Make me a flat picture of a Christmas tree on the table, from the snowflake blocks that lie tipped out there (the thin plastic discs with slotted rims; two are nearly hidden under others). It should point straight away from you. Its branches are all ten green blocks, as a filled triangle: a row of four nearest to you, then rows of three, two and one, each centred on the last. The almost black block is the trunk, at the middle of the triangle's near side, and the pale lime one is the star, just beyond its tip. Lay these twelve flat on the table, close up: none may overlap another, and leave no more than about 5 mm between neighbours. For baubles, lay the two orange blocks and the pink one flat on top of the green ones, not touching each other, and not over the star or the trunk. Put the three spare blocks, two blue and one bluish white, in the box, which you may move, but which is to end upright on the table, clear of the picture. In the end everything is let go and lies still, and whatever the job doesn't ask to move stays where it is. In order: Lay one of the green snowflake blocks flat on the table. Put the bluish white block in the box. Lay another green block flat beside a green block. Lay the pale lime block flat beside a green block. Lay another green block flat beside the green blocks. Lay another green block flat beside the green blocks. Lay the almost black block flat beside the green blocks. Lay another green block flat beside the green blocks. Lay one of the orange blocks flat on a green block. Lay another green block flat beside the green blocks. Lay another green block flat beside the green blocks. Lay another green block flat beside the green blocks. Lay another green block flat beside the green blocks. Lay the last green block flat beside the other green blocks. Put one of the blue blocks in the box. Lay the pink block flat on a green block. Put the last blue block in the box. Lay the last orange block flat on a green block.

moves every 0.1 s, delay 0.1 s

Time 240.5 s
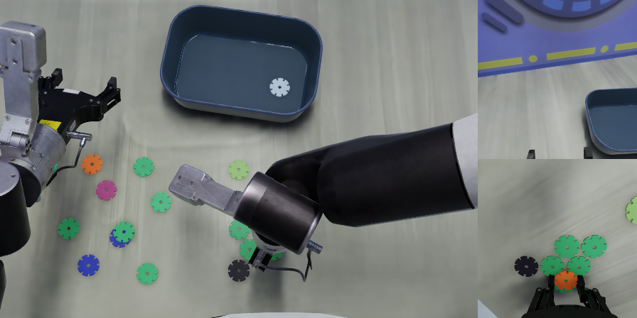C573 R517715281500600501549499587031e583606286 L452679334513557581599501484070e420670212

hold
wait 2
R500500500500500500514
R500500500500500500512
R500500500500500500508
hold
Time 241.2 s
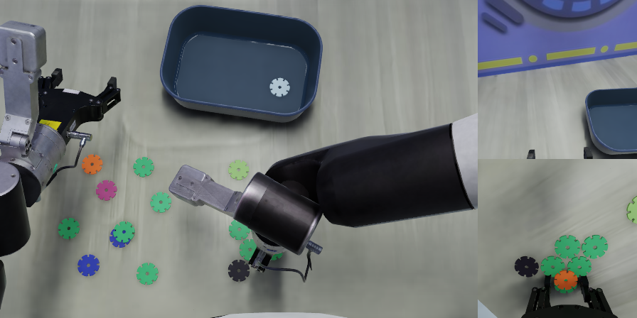C573 R517716281500600500549500587042e584606286 L452679334513557581599501484070e418669213

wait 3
R507492500500504500500 L501504490494506501494
R514483501500507500500 L501507480488511503494
R524482504500508500500 L498504479488512505490
R530485505501508500500 L499504479488513505493e441457516
R535489505501507500500 L495506481489512507490
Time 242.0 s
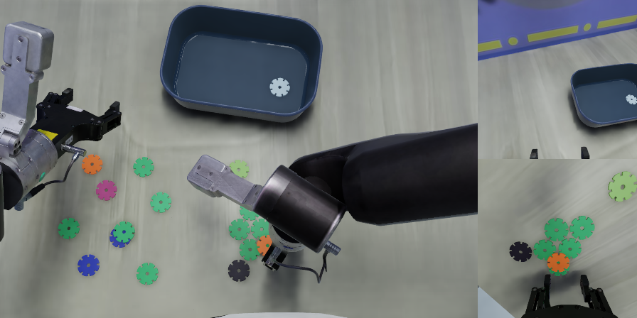C573 R525710281500600500558500581042e593602283 L454683324525572565594498466059e407662216

R536490504500506500500e540497478 L494505485491509507493
R534492503500506500500e538500477 L497505487492508505500
R533492503500506501500 L497505487492509506493
R535492503500506500500 L497506485492509506494e475461516
R534492504500506500500 L496504486493508506500
